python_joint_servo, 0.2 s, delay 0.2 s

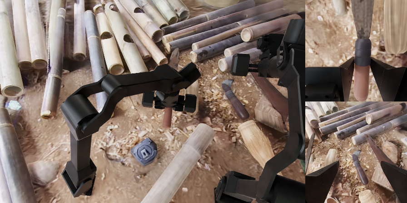R joints -14 76 74 -45 -9 -10, 359 -291 249, 69 -1 -73, 0 -100 1, 86. L joints -45 109 79 -48 -10 -42, 300 -30 62, 26 -1 -97, -5 -100 0, 26. Camera -112 -13 726, 54 6 -84, 10 -100 0
right.servo_j([-0.243, 1.320, 1.284, -0.790, -0.157, -0.179])
right.gripper.move(0.086)
left.servo_j([-0.787, 1.910, 1.383, -0.846, -0.172, -0.725])
left.gripper.move(0.026)

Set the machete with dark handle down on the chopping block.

left.servo_j([-0.779, 1.944, 1.417, -0.868, -0.151, -0.716])
left.gripper.move(0.000)
